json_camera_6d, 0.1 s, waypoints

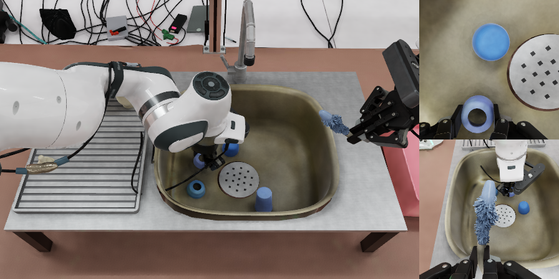R 282 -7 676, -57 46 68, 0 -82 57, 12. L -20 54 956, -5 44 90, 64 70 -31, 44. Camera 873, 0 -56 -83
{"right": {"position": [0.282, -0.007, 0.676], "rotation": [-0.820, -0.327, -0.470, 0.004, -0.824, 0.567], "gripper": 0.012}, "left": {"position": [-0.020, 0.054, 0.956], "rotation": [0.765, -0.558, 0.320, 0.641, 0.704, -0.306], "gripper": 0.044}}

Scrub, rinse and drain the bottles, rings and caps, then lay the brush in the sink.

{"right": {"position": [0.277, -0.010, 0.679], "rotation": [-0.818, -0.326, -0.474, 0.002, -0.825, 0.565], "gripper": 0.000}, "left": {"position": [0.037, 0.050, 0.811], "rotation": [0.410, -0.843, 0.348, 0.877, 0.259, -0.405], "gripper": 0.004}}
